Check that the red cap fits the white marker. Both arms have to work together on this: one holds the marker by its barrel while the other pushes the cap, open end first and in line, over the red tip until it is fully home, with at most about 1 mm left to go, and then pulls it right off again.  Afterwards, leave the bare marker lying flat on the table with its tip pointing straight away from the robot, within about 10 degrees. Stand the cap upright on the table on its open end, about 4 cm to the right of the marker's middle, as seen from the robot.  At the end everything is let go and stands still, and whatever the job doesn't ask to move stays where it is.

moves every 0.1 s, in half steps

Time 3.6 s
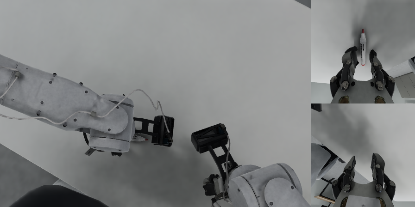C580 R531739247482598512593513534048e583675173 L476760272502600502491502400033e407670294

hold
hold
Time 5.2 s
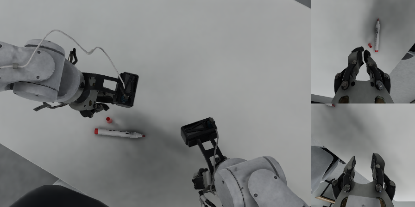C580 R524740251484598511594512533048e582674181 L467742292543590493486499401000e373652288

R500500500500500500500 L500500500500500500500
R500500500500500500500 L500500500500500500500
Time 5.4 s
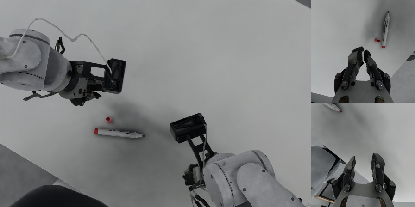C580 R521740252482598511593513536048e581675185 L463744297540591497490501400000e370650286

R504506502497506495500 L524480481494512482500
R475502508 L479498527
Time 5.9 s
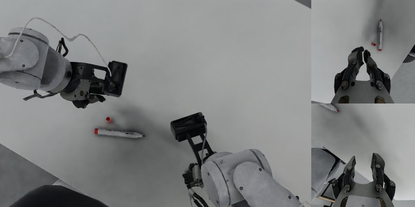C580 R522740252485598511594511533048e580676186 L466741294547588492485499401000e369650286

R471506517499502498500 L462500511500498504540
R442508535498504497500 L426502521499498510540
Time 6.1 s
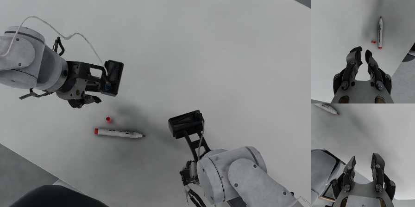C580 R519741255486598510594510531048e578677190 L462741295545589492485498401018e367648284

R403510553495502496500 L389506533499496517540
R389512564494504494500e430500628 L372506539498494524520
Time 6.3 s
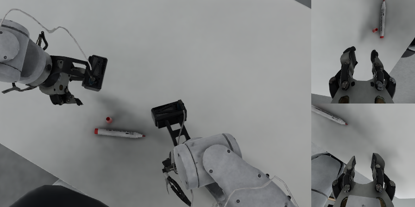C580 R512742258487599509595509530048e574679197 L454742297542590491485497401041e364646282

R379512567494504494500e412488634 L363506544499492529507
R386512570496506489500 L370504543499494529500
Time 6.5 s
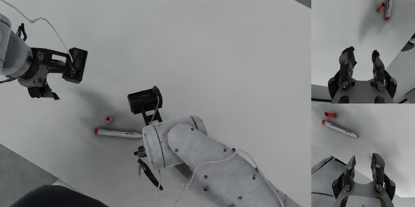C580 R497743267490599507596508526048e563678213 L437742302530595491488494401048e360642278

R387514568494506490500 L387504537499494522500
R388514562494506490500 L403504532500496516500
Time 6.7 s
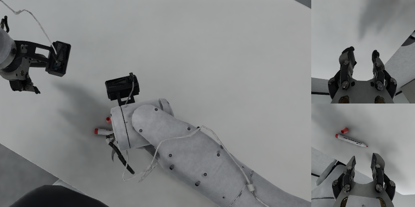C580 R486745273494600504597505524048e551677223 L426743306523597491490493401048e357640275

R406514554494506490500e385474573 L427504522500496512500
R420512545495506491500e397468557 L446502516500496507500
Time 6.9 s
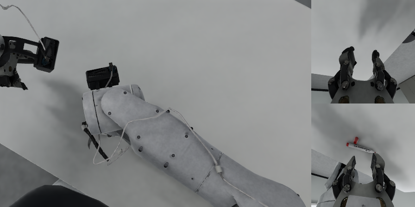C580 R478746277496600502597504522048e542676229 L421743307520598491491493401048e356639274

R448512538498504492500 L472500507
R461510528499504494500 L489502504
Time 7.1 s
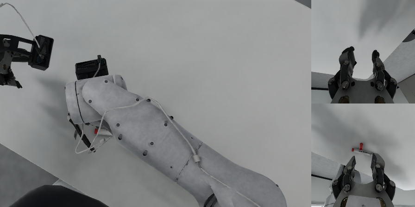C580 R471747282499600501598500520048e532673233 L417743308519598491492493401048e356638273

R480508514
R492504502e492488507
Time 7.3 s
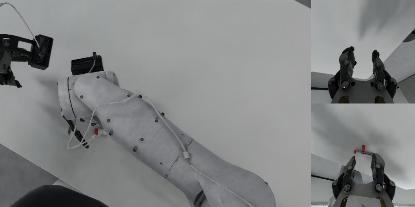C580 R469748283500600501598500519048e529673234 L417743309519598491493493401048e356638273

Re503490505
R504500502
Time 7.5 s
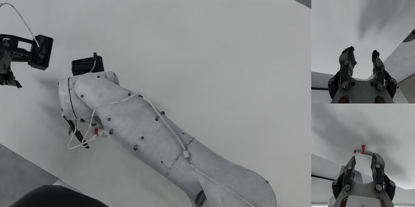C580 R470748283500600501598500519048e529672234 L417743309519598491493493401048e356638273

hold
hold
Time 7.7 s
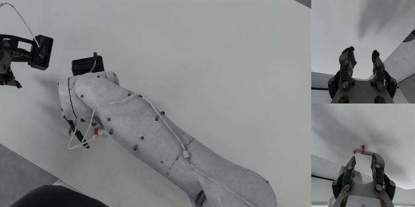C580 R470748283500600501598500519048e529672234 L417743308519598491492493401048e356638273

hold
hold
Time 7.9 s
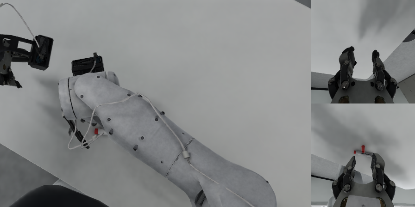C580 R470748283500600501598499519048e529672234 L417743308519598491492493401048e356638273

R500518504500498500484
R500538507500500500484
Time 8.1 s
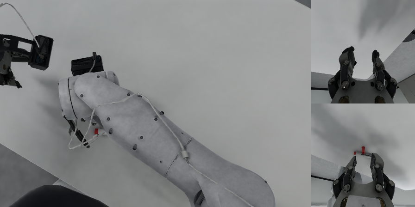C580 R469750284500600502598500520039e528673234 L417743308519598491492493401048e356638273

R502548503498502501489
R502546499
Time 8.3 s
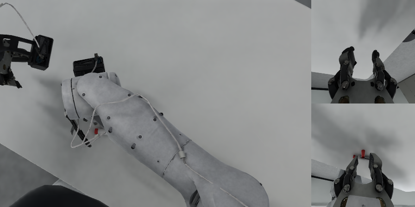C580 R469754284500600501598500520033e527674233 L417743308519598491492493401048e356638273

R503534498e493502500
R501526497e495496503
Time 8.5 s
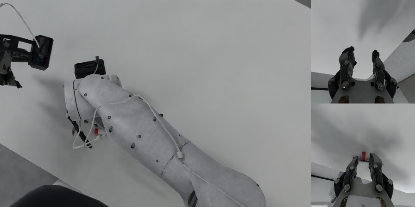C580 R469758284499600501598501520033e526675233 L417743308519598491492493401048e356638273

R505512501
R503504501
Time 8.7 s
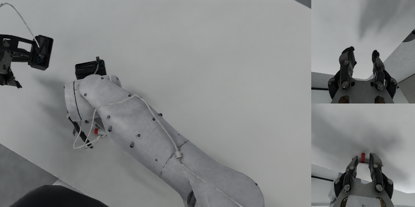C580 R469758284500600501598500520033e526675233 L417743308519598491492493401048e356638273

hold
hold
hold
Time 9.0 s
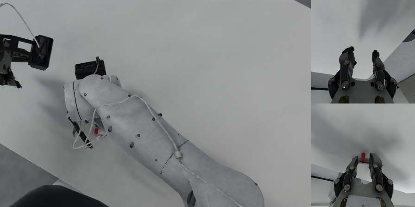C580 R469758284500600501598500520033e526675233 L417743308519598491492493401048e356638273

R503502501500500500467
R503500501502500499467
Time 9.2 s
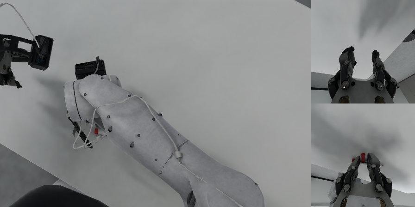C580 R469758284500600501598500520016e526675233 L417743308519598491492493401048e356638273

R503500501500500500479
R501500502500500500490
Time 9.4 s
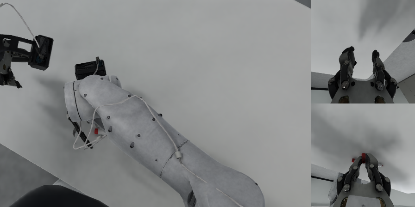C580 R470758284500600501598500520011e526675233 L417743308519598491492493401048e356638273

R503500501500500500490
R500500500500500500490
